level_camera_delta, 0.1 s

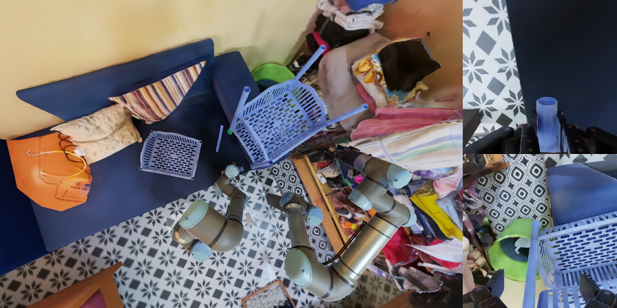R 604 755 148, -11 87 49, -97 1 -24, 88. L 190 1240 52, 25 97 7, -26 0 97, 24. Camera 1334, 12 98 14, 99 -12 0

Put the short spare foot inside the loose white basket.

L494495500500500500477
